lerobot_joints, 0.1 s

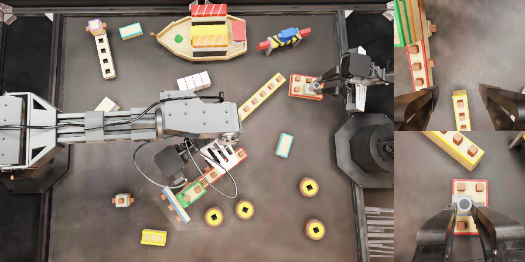R joints -80 -24 68 57 46 -118, 170 -312 64, 10 64 -76, 99 -10 4, 16. L joints 2 32 -24 -4 94 149, 13 1 121, -11 15 -98, 82 57 0, 51. Camera -29 15 697, 13 0 -99, -1 -100 0
{"right_j1.pos": -80.3, "right_j2.pos": -23.8, "right_j3.pos": 68.4, "right_j4.pos": 56.9, "right_j5.pos": 45.6, "right_j6.pos": -118.2, "right_grip.pos": 27, "left_j1.pos": 2.4, "left_j2.pos": 31.6, "left_j3.pos": -24.1, "left_j4.pos": -3.5, "left_j5.pos": 93.5, "left_j6.pos": 149.1, "left_grip.pos": 87}

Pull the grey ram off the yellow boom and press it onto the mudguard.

{"right_j1.pos": -79.9, "right_j2.pos": -24.0, "right_j3.pos": 68.8, "right_j4.pos": 57.2, "right_j5.pos": 45.5, "right_j6.pos": -118.6, "right_grip.pos": 0, "left_j1.pos": 2.4, "left_j2.pos": 31.6, "left_j3.pos": -24.1, "left_j4.pos": -3.5, "left_j5.pos": 93.5, "left_j6.pos": 149.1, "left_grip.pos": 89}
